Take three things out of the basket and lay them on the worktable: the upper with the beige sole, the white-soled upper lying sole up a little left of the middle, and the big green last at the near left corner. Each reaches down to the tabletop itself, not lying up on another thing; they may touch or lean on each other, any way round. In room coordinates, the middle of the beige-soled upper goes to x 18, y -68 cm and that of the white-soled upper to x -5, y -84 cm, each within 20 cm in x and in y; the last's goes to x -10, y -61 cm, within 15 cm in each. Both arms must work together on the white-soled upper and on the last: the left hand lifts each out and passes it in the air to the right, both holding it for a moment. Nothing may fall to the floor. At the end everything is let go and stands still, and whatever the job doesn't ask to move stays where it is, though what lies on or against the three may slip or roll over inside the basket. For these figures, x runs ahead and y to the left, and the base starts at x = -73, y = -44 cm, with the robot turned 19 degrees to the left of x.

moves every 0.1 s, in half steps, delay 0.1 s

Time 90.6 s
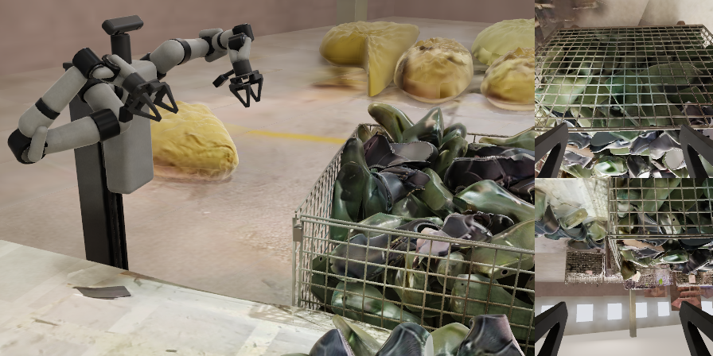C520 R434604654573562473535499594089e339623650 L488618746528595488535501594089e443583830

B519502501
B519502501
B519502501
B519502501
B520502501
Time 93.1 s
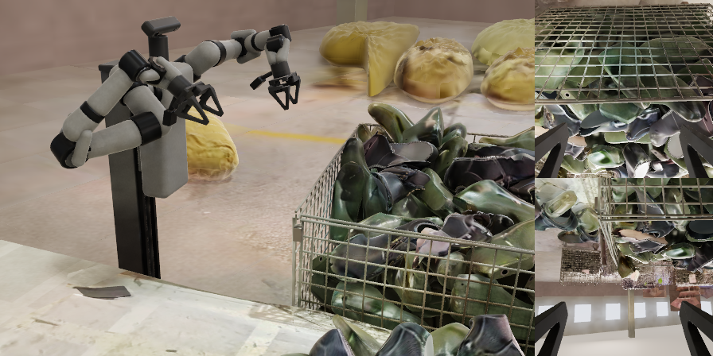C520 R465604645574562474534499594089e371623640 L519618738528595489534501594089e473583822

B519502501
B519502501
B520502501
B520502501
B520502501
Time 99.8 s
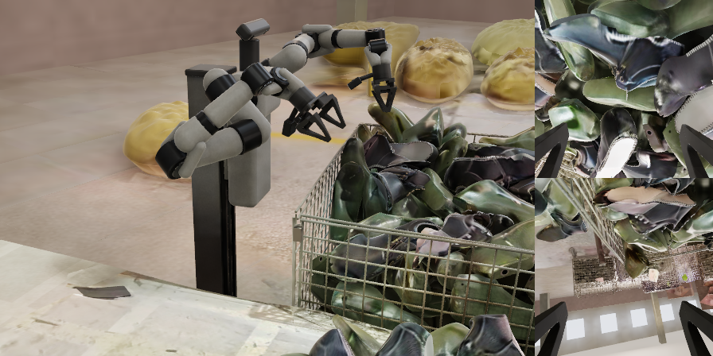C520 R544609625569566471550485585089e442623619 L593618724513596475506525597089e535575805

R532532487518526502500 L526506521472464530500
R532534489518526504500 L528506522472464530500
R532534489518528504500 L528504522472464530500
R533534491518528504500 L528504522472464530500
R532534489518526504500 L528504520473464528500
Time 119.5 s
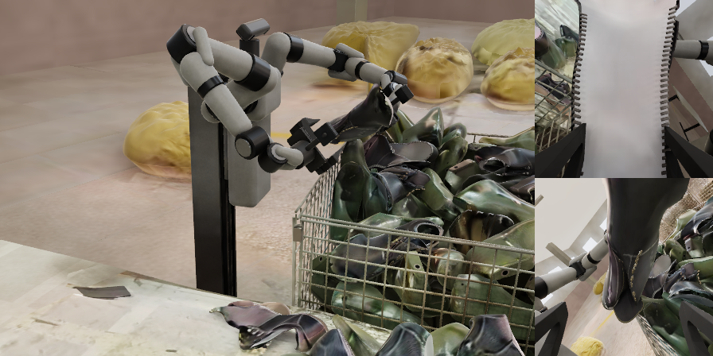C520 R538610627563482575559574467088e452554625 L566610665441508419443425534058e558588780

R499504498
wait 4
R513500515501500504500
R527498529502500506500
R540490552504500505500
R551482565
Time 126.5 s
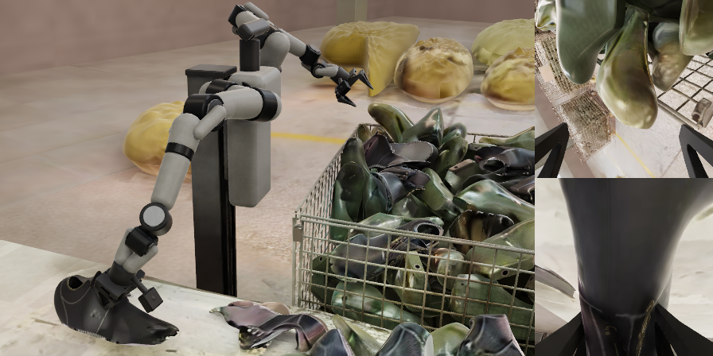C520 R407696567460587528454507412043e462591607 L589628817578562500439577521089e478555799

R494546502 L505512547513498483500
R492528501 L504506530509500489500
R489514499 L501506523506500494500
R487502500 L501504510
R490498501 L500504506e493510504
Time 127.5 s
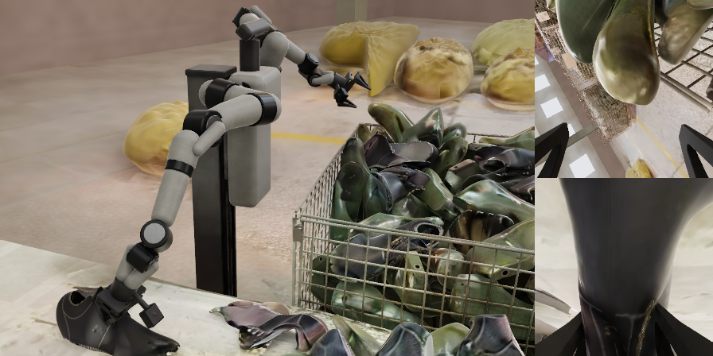C520 R407705566460587528454507412043e461600607 L590631825585552505449581527089e482558801

R496498499 L501498504
hold
hold
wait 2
R498498501500500500514 L508504499499498498500
L518510496499496496500
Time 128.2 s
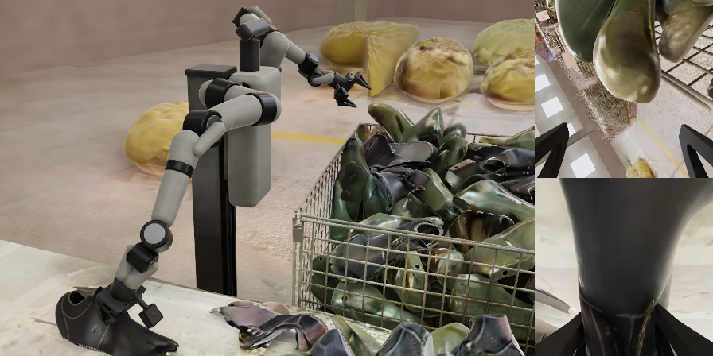C520 R406705567460587528454507412043e461600607 L590631826585552506449581528089e482558802

R500500500500500500540 L532522489496496493500
R502500499500500500538 L539532485493494492500
R501500502500500500524 L537536486494496496500e544520517
R503502501500500500507 L531536485e538518513
R515480493 L532522489
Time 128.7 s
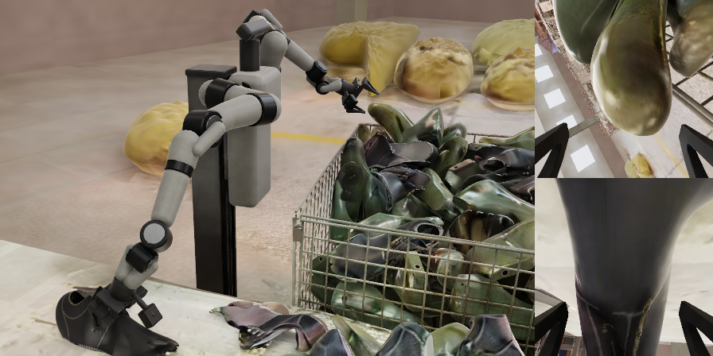C520 R406705566459587528454507412088e461599607 L598637824587549508451583525089e491561805

R523456488 L535516486
R539426477 L527524487
R541410472 L520526491
R535430478 L515518493
R523456486 L509512495
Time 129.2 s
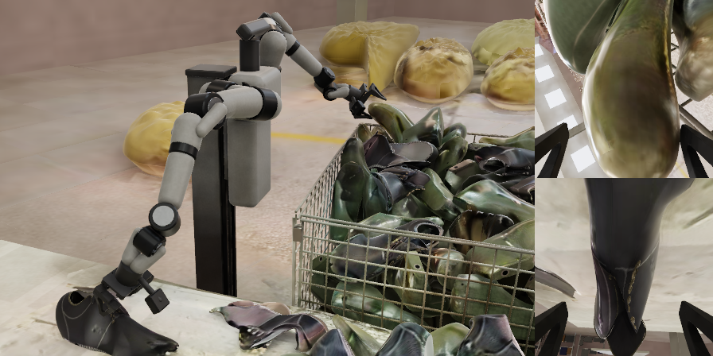C520 R411691562458587527454505412088e462589607 L605641822587548508452584525089e499563806

R516484497 L504506501
R513502506
R507504508
R506504506
R506504506
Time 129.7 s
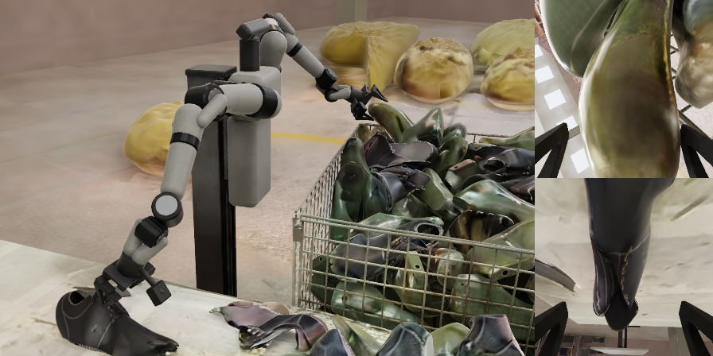C520 R412686560458587527454505412088e463585608 L606642822587548508452584525089e501563806

R506502504
R505502503
hold
hold
hold
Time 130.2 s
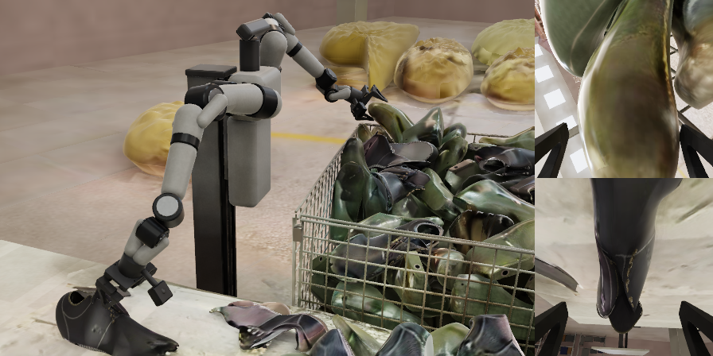C520 R413687561459587528453506412088e463585608 L606642822587548508452584524089e502563806

L502502499
L506506498
L509508497
L507506496
L508506497
L508508497
L509508497
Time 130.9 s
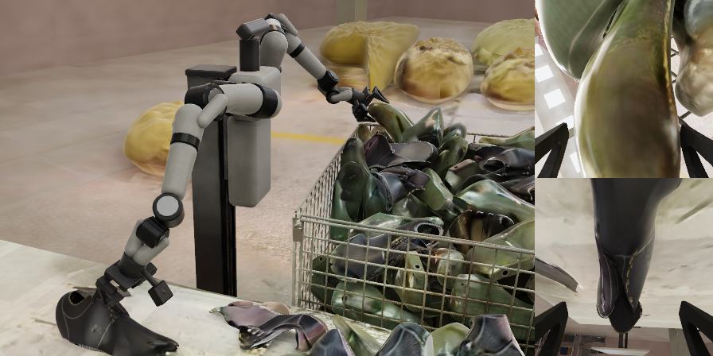C520 R413687561459587527453506412088e463585608 L608644821587548508452584524089e504564806

L505506496
L506504498
L506506498
L508508497
L509506497
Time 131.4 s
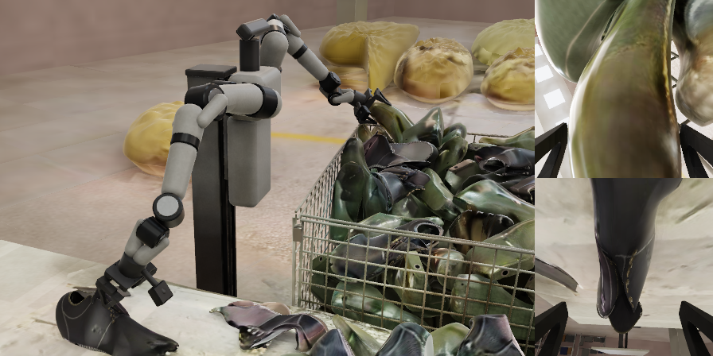C520 R413687561459587527453506412088e463585608 L609646821587548508452584524089e506565806

L509506497
L508506497
L508506497
L509506497
L500500500
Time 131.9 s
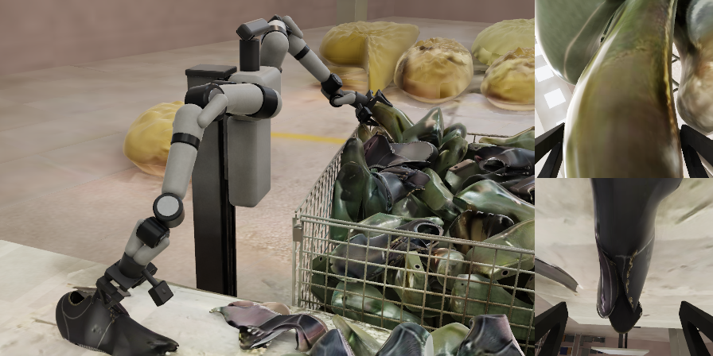C520 R414687561459587527454506412088e463585608 L611647821588547508452585524089e508565806

L500500500
hold
hold
L500500500500500500460
L500500500500500500460
L499496498500500500460
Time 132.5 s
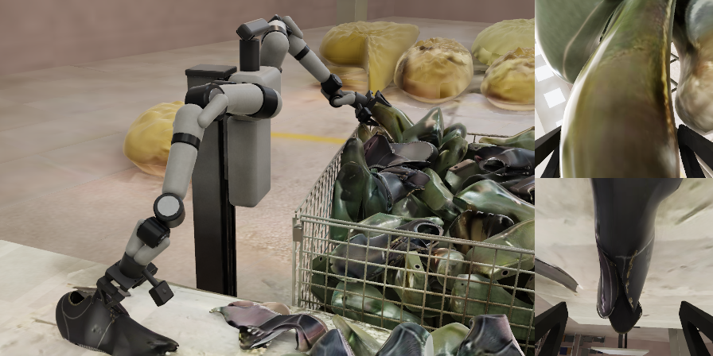C520 R414687561459587527454506412088e463585608 L610647821588547508452585524085e508565806

L499496498500500500460
L500496500500500500460
hold
hold
hold
L499496498
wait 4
R513492502501500496500 L501492502
R529484505500498494500 L501488504499500498490
R556472511501494489500 L501478508499500496490
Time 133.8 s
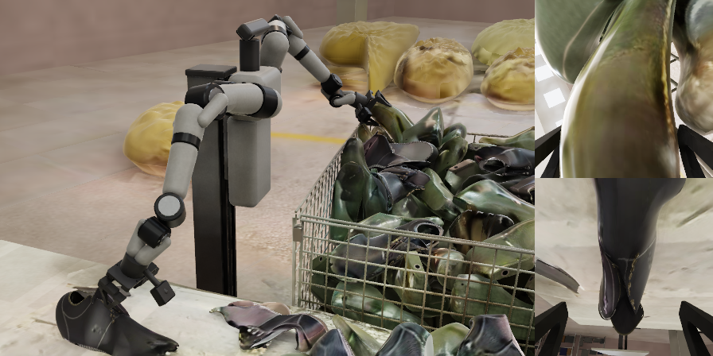C520 R416687561460587528454507411088e463584608 L610647821588548508452584524085e508565806

R566458510501494489500 L501470515497500492490
R569452505498494488500 L493462517500500494490
R570452506498494488500 L489452516500500494490
R573454509500492487500 L482442515503500495490
R575456509502492487500 L479438511503498495490
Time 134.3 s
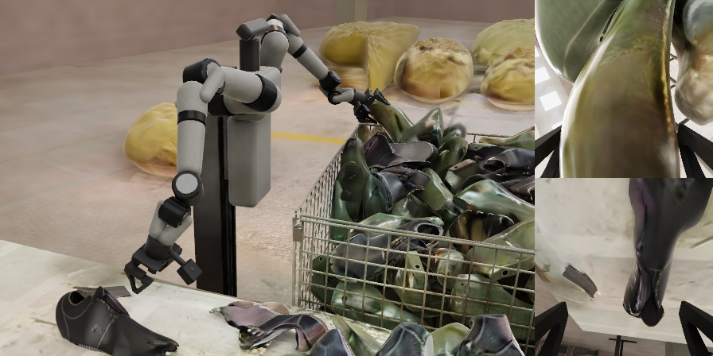C520 R432678565468591528459513410088e462570612 L608645821586550507450584523085e504564806

R573456509502494487500 L472432511503498497490
R571456510500494487500 L470426512506500498490
R573456511499494485500 L467420515506500500490
R574456513499494485500 L465416516507498502490
R573456516500494487500e504462524 L468412513509498501490
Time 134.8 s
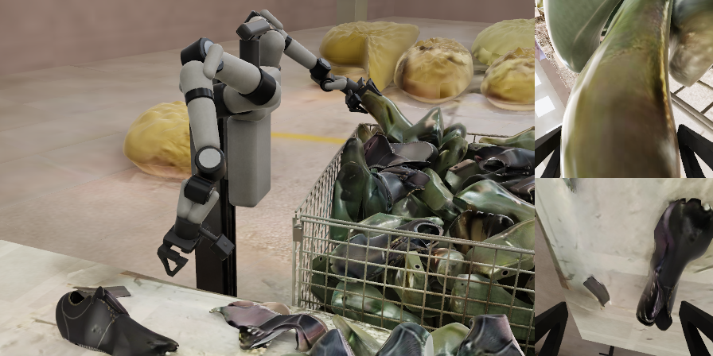C520 R450668568477594527467519408088e461560618 L599635822582556508444579525085e489561805

R574460519502494487500e505464521 L475410508509500503490
R568462521502494487500 L487402500513508508490
R564464527502494487500 L497394492516516511490
R569462530502494487500 L506390485516518511490
R574460526501494485500 L510390480516518511490
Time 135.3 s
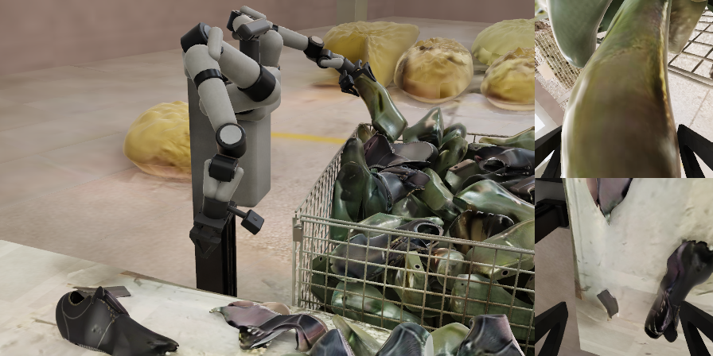C520 R468658573486595527475523406088e460552623 L593620822572568509434565536084e476559801

R566466528505492484500 L511398469516520511490
R561470532507488483500 L511402465515518512490
R557472532509484478500 L509416459516524509490
R557472532513480475500 L511426456515532506490
R552474529513480475500 L511438452514536504490
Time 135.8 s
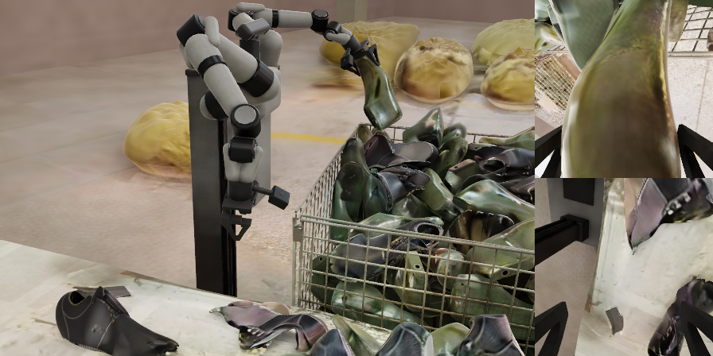C520 R484650580498595532489532406088e457548627 L593603814561579506433547557084e477557801

R549476534513480477500 L510440454515536501490
R548478537513480477500e497492509 L510444448515536501490
R549478539513480477500e498494507 L508450449516536503490
R547478539513482477500 L508454447516536503490
R551480540515480476500 L506456443516536505490
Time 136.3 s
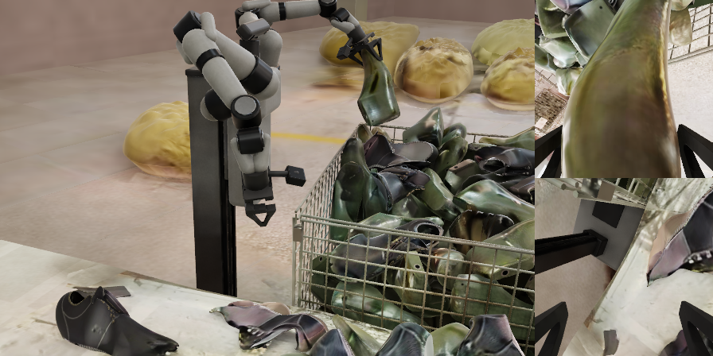C520 R496644588511590543513542410088e455547630 L593594801554584498452533582084e483555803

R552478542515480474500 L505460439516536503490
R551482544515480476500 L502464436513536502490
R549482547515480476500 L498468425508538499490
R552482548516480473500 L495470415504540494490
R550482549517480475500 L489474403504544492490
